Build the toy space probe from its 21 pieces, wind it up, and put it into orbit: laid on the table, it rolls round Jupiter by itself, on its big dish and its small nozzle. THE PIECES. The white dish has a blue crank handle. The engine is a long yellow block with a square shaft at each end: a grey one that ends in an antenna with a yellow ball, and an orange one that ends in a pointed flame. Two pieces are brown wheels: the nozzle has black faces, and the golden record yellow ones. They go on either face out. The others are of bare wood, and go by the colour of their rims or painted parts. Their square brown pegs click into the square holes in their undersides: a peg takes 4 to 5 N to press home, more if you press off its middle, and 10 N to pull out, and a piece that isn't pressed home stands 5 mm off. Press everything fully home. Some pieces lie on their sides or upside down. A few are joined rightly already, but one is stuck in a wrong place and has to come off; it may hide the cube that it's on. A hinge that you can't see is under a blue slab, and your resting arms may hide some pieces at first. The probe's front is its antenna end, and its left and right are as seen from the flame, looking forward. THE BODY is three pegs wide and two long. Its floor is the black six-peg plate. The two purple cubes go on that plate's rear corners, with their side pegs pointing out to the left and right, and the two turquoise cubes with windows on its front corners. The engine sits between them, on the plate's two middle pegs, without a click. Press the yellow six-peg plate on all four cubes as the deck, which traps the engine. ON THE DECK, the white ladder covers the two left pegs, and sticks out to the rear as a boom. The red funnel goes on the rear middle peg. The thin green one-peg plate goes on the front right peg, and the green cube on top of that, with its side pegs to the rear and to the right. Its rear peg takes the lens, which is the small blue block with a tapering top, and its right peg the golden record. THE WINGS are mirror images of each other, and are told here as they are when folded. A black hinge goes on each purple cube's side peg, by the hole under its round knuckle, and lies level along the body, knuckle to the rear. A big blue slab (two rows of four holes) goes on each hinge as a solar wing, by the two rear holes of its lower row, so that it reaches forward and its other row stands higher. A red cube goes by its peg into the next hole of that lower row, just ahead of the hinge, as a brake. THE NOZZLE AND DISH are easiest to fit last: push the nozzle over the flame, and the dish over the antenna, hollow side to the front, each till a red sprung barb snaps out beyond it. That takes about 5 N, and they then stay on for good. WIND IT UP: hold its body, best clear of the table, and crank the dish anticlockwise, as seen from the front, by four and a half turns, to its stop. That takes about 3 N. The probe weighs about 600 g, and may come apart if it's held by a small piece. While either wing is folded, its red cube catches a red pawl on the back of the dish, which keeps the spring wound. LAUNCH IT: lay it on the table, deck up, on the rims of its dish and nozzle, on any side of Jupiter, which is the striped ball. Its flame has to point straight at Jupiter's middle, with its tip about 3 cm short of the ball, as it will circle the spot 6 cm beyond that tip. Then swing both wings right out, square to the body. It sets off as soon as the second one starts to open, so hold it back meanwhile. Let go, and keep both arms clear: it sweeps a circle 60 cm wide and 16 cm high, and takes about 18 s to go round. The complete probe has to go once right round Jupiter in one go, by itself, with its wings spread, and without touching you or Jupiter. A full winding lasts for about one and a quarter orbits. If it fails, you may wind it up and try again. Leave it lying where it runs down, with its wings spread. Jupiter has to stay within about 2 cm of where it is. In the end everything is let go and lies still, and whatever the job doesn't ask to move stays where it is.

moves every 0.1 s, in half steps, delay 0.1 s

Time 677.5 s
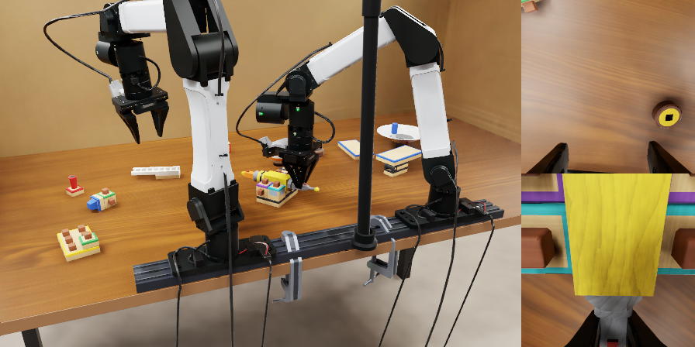C524 R524618500503600499554499584016 L439583488508599509583488554048

R497500502502500506490
R498500501
R500500500
R502500499
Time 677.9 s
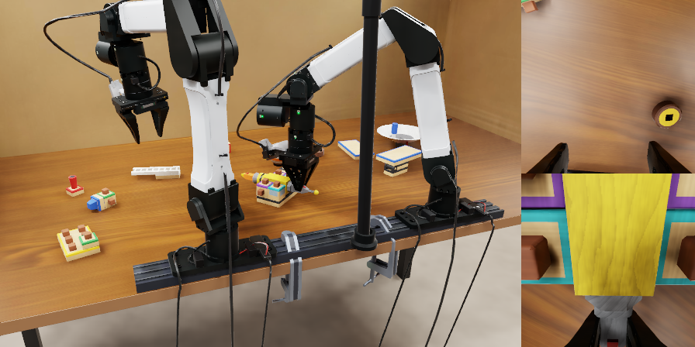C524 R524619500502600500553499584016 L439583488508599509583488554048

R502500499501500502490
hold
R502496499
hold
